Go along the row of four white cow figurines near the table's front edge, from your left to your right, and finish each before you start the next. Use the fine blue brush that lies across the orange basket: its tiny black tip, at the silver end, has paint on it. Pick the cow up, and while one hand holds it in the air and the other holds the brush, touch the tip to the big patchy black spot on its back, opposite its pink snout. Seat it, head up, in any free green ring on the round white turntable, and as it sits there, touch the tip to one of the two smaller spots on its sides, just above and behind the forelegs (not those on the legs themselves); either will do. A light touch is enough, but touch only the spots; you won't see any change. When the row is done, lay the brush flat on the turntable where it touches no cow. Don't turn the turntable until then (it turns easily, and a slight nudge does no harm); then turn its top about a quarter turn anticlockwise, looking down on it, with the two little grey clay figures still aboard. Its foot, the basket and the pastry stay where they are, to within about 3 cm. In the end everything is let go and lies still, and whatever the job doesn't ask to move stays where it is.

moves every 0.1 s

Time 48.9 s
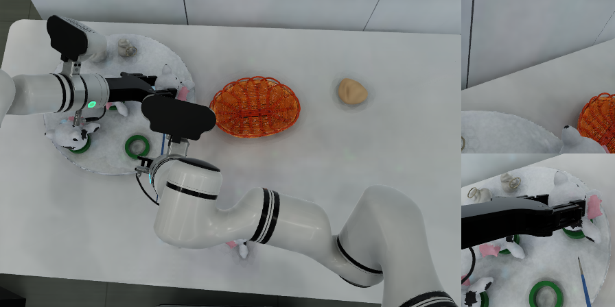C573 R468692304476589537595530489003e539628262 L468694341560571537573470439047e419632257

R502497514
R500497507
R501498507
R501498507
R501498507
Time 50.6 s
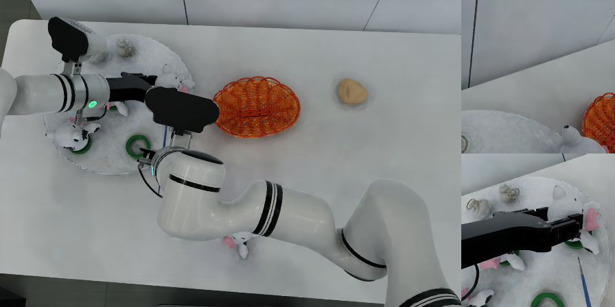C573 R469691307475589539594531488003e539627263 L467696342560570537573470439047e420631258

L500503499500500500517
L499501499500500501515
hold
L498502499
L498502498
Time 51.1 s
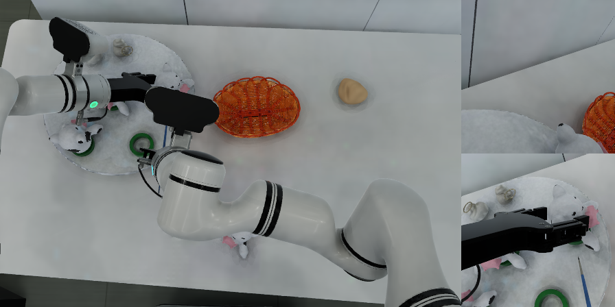C573 R469691307475589539594531488003e539627263 L467696342560571538573470439062e420632258

L499501499
hold
hold
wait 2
R500502509 L492491495
R500504518 L485482490
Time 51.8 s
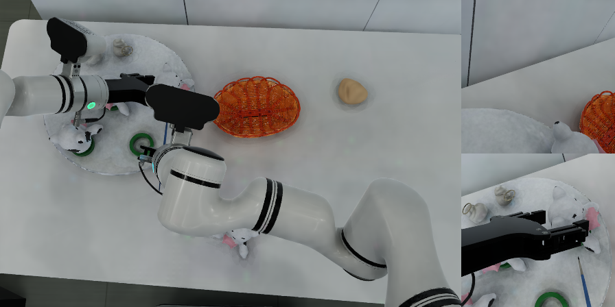C573 R469692309475589539594531488003e539626264 L466694341560571537573470439062e418632256

R500504519 L470475484
R498503515e499484510 L462473477
R498503511e500483510 L455480475
R500501512 L454489474
R499502510 L463497479
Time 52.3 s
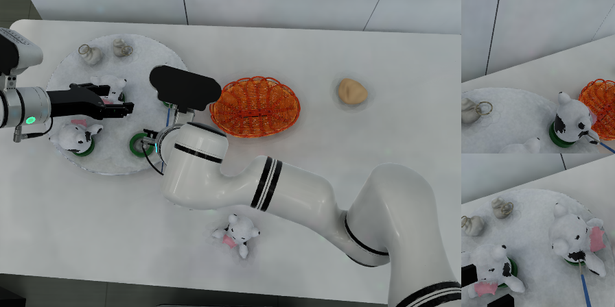C573 R469693316476589539594531488003e539621267 L447685330560571537573470439062e406632248

R499503508 L474500486
R498502504 L488500493
R498501500e499493503 L495499499
R498500499e499494503
R499499501
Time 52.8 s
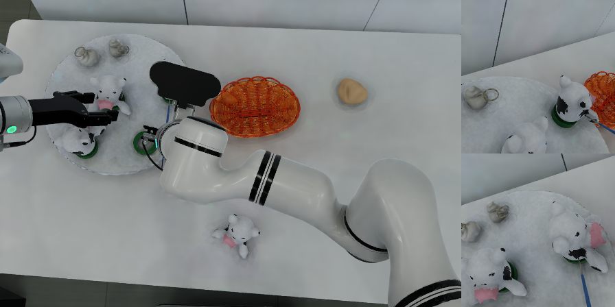C573 R469694317475589539594531488003e539619268 L442685327560571537574470439062e403632245

L500498501
L500498501
hold
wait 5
R500502504
R500503507
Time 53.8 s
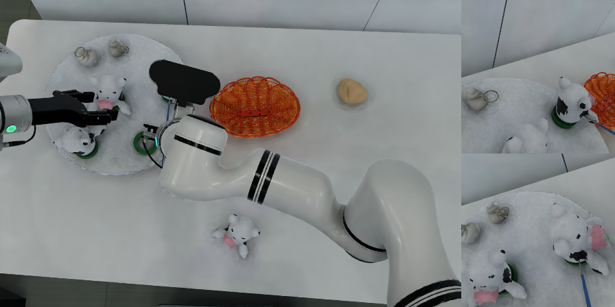C573 R469695319476589539594531488003e538619268 L442685328560571537573471439062e403632245

R500502505
hold
hold
hold
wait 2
R500494487 L500487499
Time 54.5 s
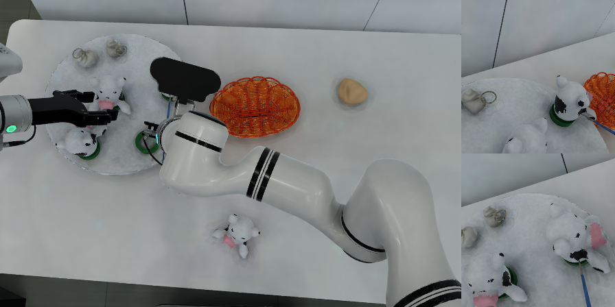C573 R469694318475589539594531488003e539619268 L443684327560571537573470439062e403632244

R501488473 L501474499
R507491473499495499498 L505477493501500500500
R514497480499491499498 L510487486502501500500
R522505487497482499498e537498509 L518508473503500500500
R527512491496474500498e544497509 L525521465504500500500
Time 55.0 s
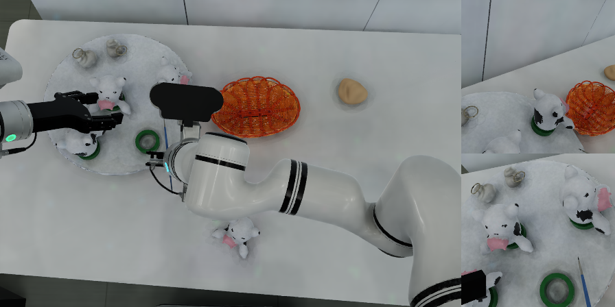C573 R472693306468590530595531510003e550621269 L449677321560569540572475436062e403636237

R532512497498473502498 L529531458503500500500
R531512495499472504498 L530530459504500500500
R531510495502472506498 L531530459504500499500
R532508497505474508498 L530530459504499499500
R533507497509475510498 L530529460504499499500
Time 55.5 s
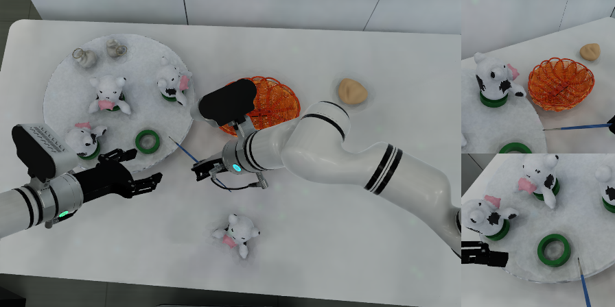C573 R486697303448585512571535561003e573623265 L464691299560566545571482432062e414648211

R532505497512477512498 L531528460505499499500
R534504499516479511498 L530528460505498499500
R534503499519481511498 L530528460504498499500e530491445
R534501500522483509498 L529527461504498500500e522484450
R536501500523485508498 L525528460504498501500
